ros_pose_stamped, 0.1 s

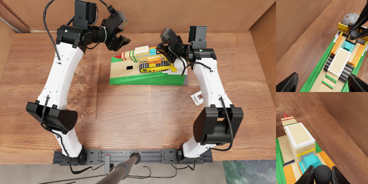R 477 -135 242, 50 70 -51, 85 -51 15, 18. L 482 18 320, 41 -72 -57, -87 -49 -2, 57. Camera 53 -33 850, 33 0 -95, -1 -100 0
right_pose: {position: {x: 0.4765, y: -0.1354, z: 0.2422}, orientation: {x: -0.736, y: -0.460, z: -0.460, w: 0.187}}
right_gripper: {position: 0.0175}
left_pose: {position: {x: 0.4823, y: 0.0184, z: 0.3197}, orientation: {x: 0.761, y: -0.451, z: 0.405, w: 0.230}}
left_gripper: {position: 0.0570}

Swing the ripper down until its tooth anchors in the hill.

right_pose: {position: {x: 0.4764, y: -0.1354, z: 0.2421}, orientation: {x: -0.736, y: -0.460, z: -0.460, w: 0.188}}
right_gripper: {position: 0.0000}
left_pose: {position: {x: 0.4806, y: 0.0198, z: 0.2984}, orientation: {x: 0.686, y: -0.535, z: 0.406, w: 0.278}}
left_gripper: {position: 0.0556}
